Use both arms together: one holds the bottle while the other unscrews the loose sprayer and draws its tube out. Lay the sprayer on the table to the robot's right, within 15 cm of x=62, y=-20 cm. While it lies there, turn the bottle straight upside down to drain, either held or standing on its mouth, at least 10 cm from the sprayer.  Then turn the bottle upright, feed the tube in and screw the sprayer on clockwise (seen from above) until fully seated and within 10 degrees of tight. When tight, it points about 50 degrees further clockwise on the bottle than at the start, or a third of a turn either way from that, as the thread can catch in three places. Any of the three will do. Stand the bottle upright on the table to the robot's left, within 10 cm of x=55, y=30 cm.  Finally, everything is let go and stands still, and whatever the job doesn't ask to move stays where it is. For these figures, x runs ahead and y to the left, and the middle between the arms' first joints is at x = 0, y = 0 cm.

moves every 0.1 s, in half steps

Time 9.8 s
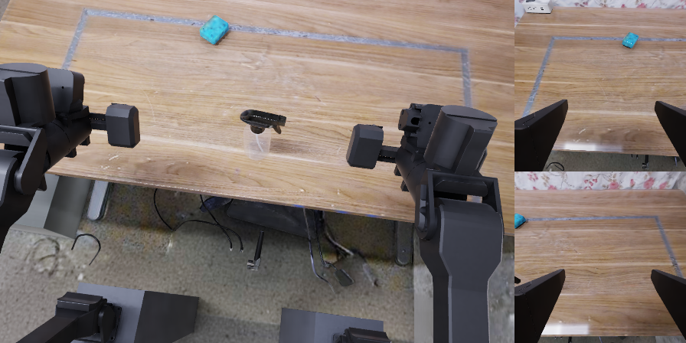C570 R562636317510564576599500486087 L437639330508567574599501489086

R500500500500500500467 L516512500506506497500
R498500500500500500467 L530522500509512495500
R498500500500500500482 L562546497519526489500
L590566493528536484500
L608580491533544479500
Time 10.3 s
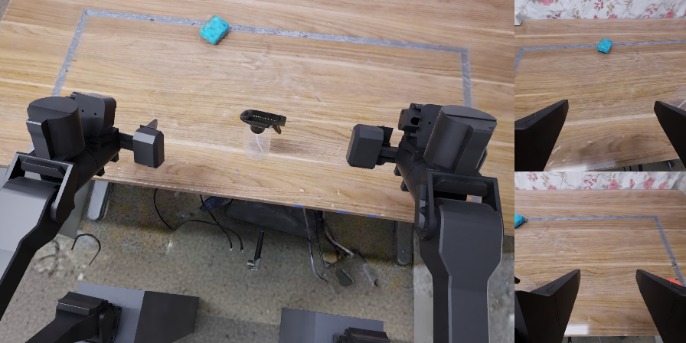C570 R562636317511564576599500486055 L451651329528554579595495470086

L611582488533546479500
L617586486535548479500
L621588485538550481500
L611586482534548481500
L600576480532544483500
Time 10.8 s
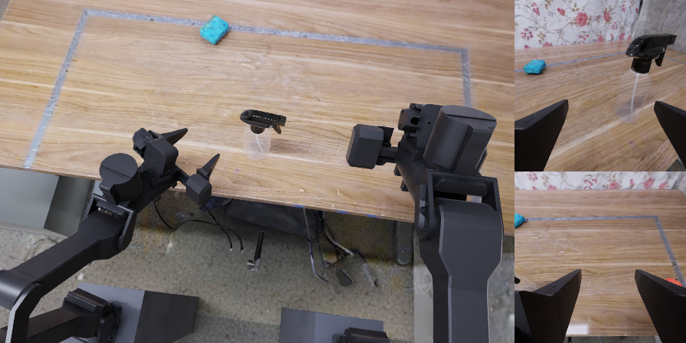C570 R562636317511564576599500486054 L479672326567523571574494433086

L572556482524532486500
L548538485517522492500
L522514495508510497500
L506504499
hold
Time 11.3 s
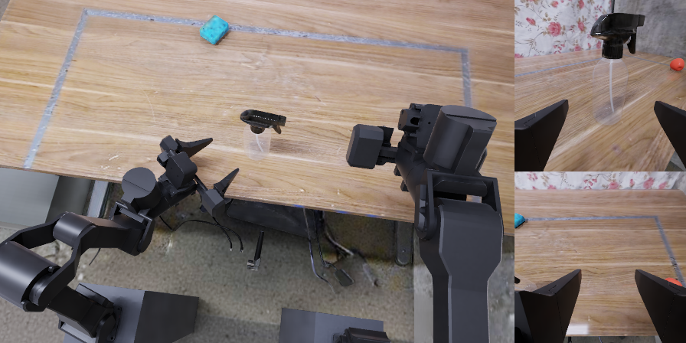C570 R562636317511564576599500486054 L488679324576513563564497423086

hold
hold
L507504505502500498500
L514508512504502497500
L532518524506504497500
L543528532508506497500
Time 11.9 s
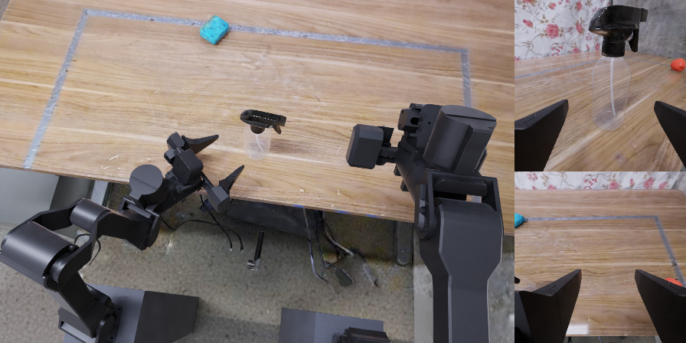C570 R562636317511564576599500486054 L490681326577511562563499422086

L547532536506506497500
L547532536506506497500
L545526532504504497495
L538522527502500498495
L532516524500500498494
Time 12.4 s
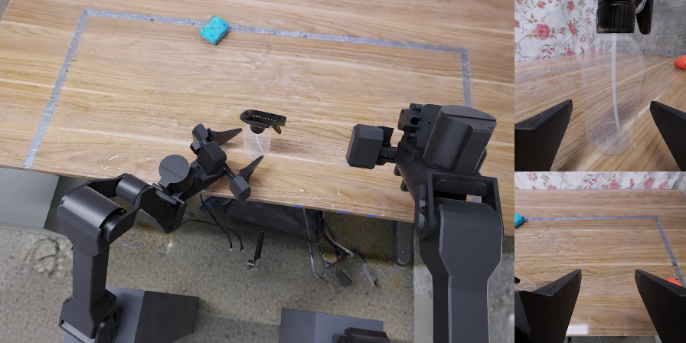C570 R562636317511564576599500486054 L502689334580507559560501420077

L527516522
L521512517
L516510510
L507504505
hold
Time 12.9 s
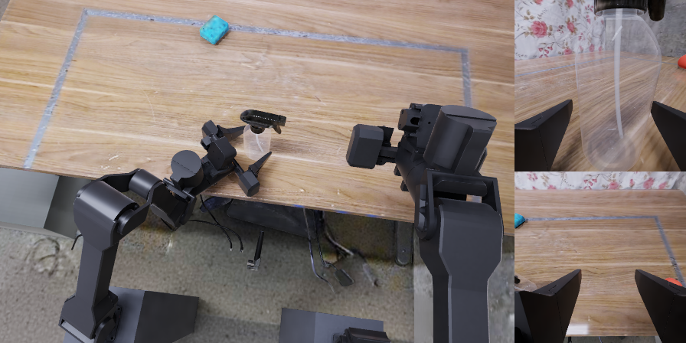C570 R562636317511564576599500486054 L507691338580507559559500419077

L500500500500500500460
L500498500502500500460
L500502500500500500460
L500502500500500500460
L500500500500500500460
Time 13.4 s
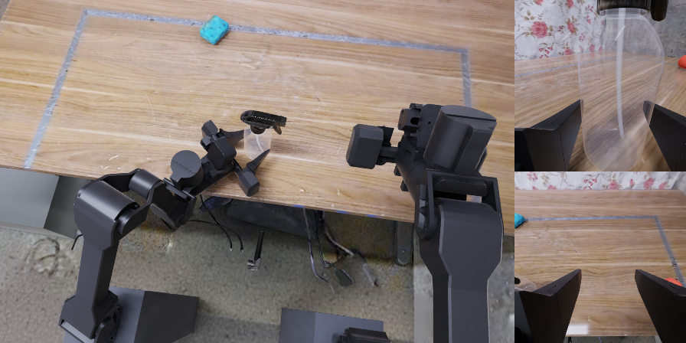C570 R562636317511564576599500486054 L507691338580506559559501420055

L500500500500500500460
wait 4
R488504498494492497500 L501490496502500502490
R473506496489484493500 L501480494503500504490
R446514491480466487500 L503472477505500507490
R428516488475454479500 L505466465509502509490
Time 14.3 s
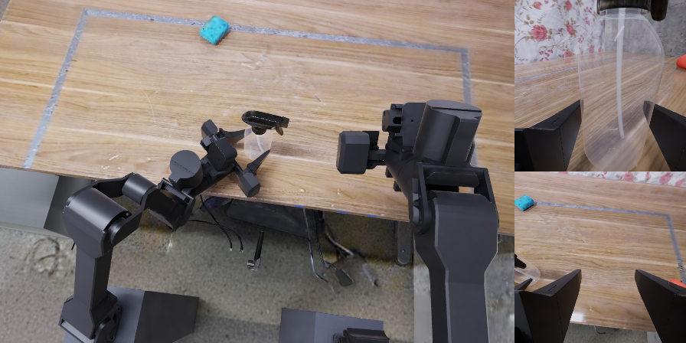C570 R557637316506569572600495497054 L507688336580507559559503420055

R411520482468442476500 L506478445513506508490
R406522479466438474500 L509490432514508510490
R408520481468436474500 L510502426512508510490
R411520482470436476500 L510502430512510510490
R410520480472434476500 L504504443509508509490
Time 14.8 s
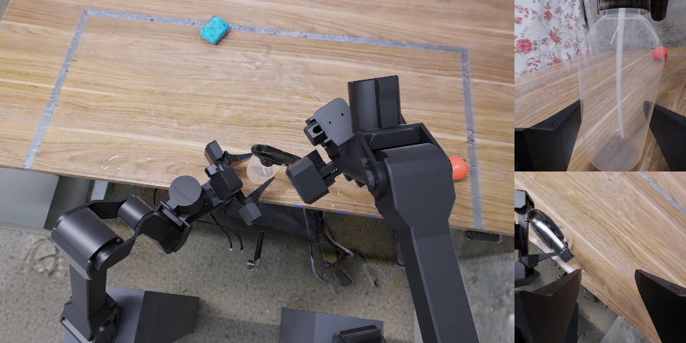C570 R532643311489588546580481557054 L509685319584509554552518416055

R406524477472430476500 L504500457507506505490
R412524480475434477500 L503500477
R421526483475440481500 L501500492
R444522488482456486500
R460516489489470491500
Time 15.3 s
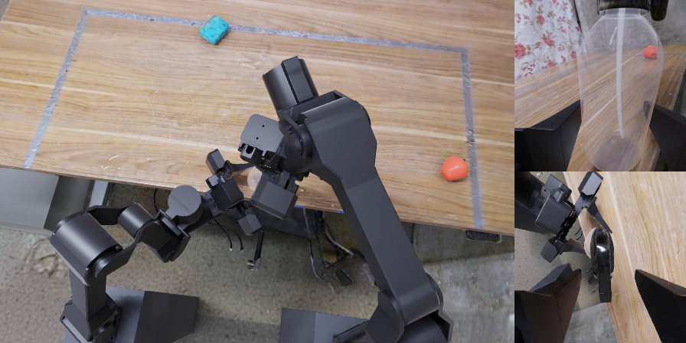C570 R513649307487597521540486591054 L510685314585508552549521416055

R483508496495486497500
R494500499
hold
hold
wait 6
R498508502
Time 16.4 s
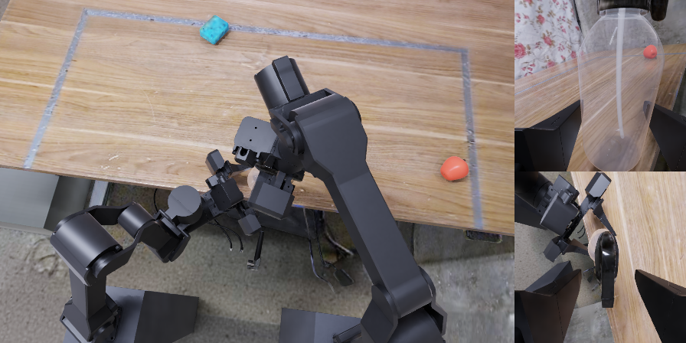C570 R512650307487597519536487592054 L510685314585509552549521416055

R496512503
R495526505498498498500
R495536507
R495540507500498498494
R495538507500500500494
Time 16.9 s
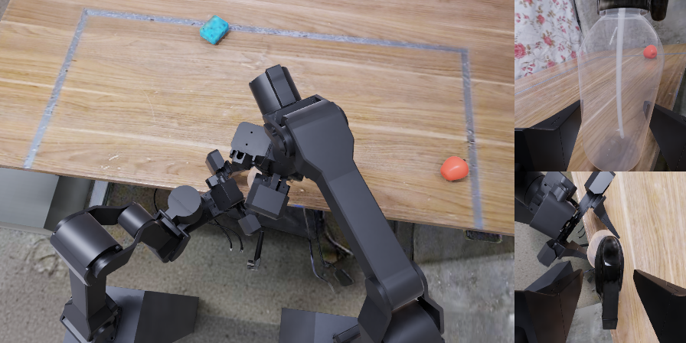C570 R511657308487598518535488593051 L510685314585509552549521416055

R495530505500500500495
R496520503
R500510502
hold
R502500500500500500460
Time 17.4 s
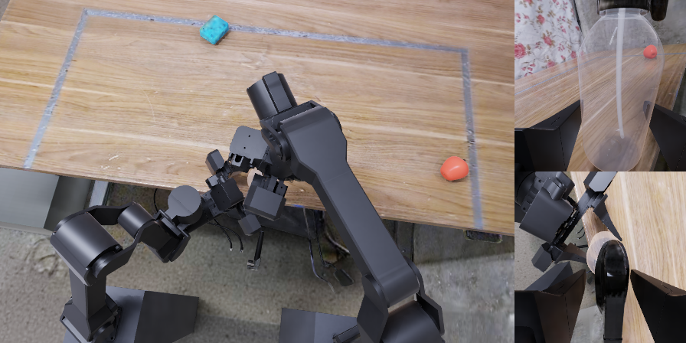C570 R510661308487598518535487593038 L510685314585509552549521416055

R500500498500500500460
R500500498500500500470
R500500500500500500473
R500500502500500500473
R500500502500500500473
R500500500502492498490
